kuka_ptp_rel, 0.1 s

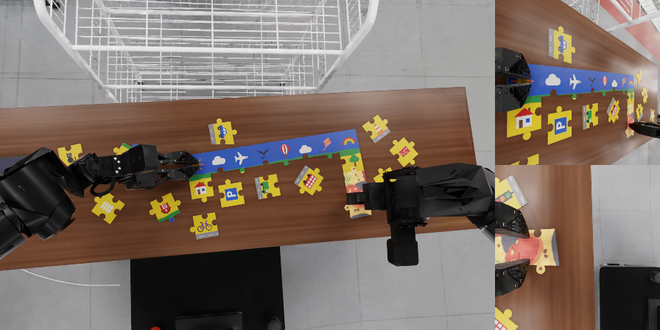R joints -66 -76 97 -103 52 -49 46, 311 -380 60, 1 -3 -100, 1 100 -3, 29. L joints 137 134 102 -94 33 14 -32, 411 5 59, 8 -77 -63, -99 -10 -1, 6. Camera 301 -30 929, 12 -10 -99, -7 -99 9

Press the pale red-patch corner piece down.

R: PTP_REL {A1 -0.50, A2 -0.24, A3 -0.16, A4 -0.42, A5 -0.75, A6 -0.46, A7 0.68}
L: PTP_REL {A1 0.04, A2 0.05, A3 -0.02, A4 0.12, A5 -0.04, A6 -0.10, A7 -0.01}
L: GRIP(5.0)
